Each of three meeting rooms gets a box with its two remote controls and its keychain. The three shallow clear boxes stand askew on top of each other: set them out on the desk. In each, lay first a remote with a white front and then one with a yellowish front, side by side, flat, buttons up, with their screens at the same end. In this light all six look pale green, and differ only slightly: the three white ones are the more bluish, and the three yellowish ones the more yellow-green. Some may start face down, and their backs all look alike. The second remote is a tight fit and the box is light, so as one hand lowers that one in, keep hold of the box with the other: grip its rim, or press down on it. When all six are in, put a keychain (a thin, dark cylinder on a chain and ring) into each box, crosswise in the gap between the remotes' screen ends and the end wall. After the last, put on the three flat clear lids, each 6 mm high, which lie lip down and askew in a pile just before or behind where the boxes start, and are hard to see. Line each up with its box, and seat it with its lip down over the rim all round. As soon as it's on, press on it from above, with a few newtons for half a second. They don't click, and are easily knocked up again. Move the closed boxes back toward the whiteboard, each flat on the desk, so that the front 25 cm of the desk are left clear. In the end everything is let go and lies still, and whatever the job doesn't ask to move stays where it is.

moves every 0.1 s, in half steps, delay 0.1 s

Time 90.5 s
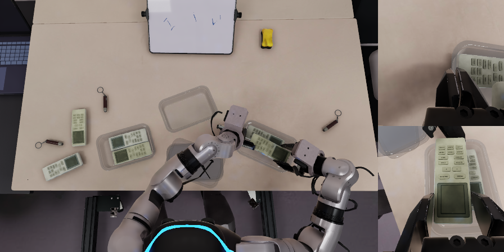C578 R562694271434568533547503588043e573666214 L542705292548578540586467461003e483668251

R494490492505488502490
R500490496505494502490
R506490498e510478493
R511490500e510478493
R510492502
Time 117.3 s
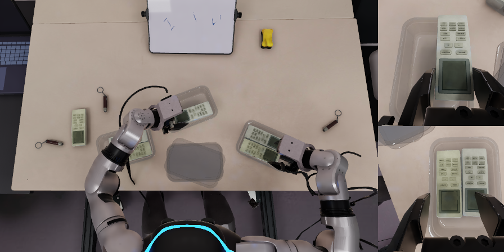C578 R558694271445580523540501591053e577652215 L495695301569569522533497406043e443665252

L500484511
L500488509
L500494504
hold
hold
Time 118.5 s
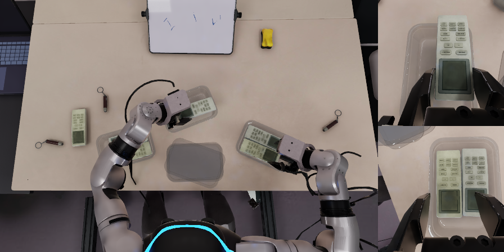C578 R558694271445580523540501591053e577652215 L498694304561576522534500406043e448661256

L491530500493498514490
L491526500497498508490
L497524499498500505490
L497526497
L495526498
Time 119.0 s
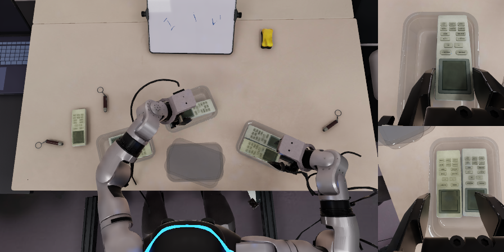C578 R558694271445580523540501591053e577652215 L498698304555581520535500406043e452660257

L495526498
L495520498
L495516498
L497512497
L497512497
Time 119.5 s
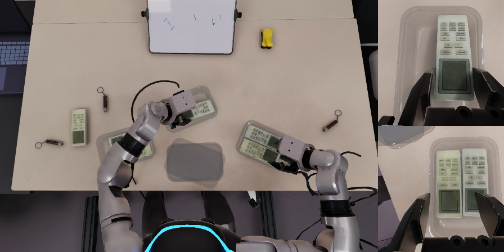C578 R558694271445580523540501591053e577652215 L498701304554581520535500406043e452661257

L496510495
L496510495
L497508497
L497504499
hold
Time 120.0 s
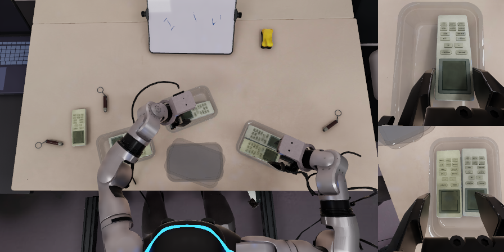C578 R558694271445580523540501591053e577652215 L498702304554582520535500406043e452661257

hold
R500500500500500500469 L497502499498500501514
R500500500500500500469 L497502499498500501511
R500500500500500500481 L498502501498500501509
hold
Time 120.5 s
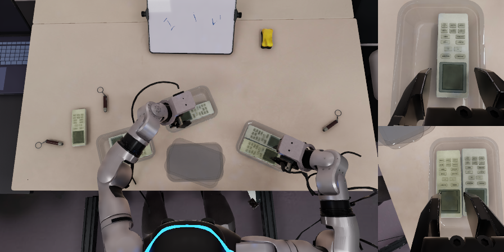C578 R558694271445580523540501591024e577652215 L497702304554582520535500406053e452661257

hold
L504496500
L504496500
R480496504501498497500 L503474501
R460492509503494497500 L502454499
R437488514504490494500 L479450496501494497500
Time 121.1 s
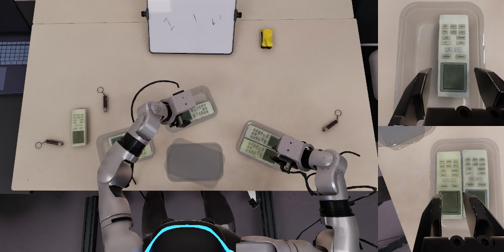C578 R557694272445581523540500592022e577652216 L497700304553582520534500406053e451661257

R424490516504488494500 L454458494501488493500
R429494513502488495500 L451466493501486493500
R438502507500490496500 L445482489500484491500
R443504509498490496500 L436494488502482490500
R442504512499488494500 L422498490504478489500
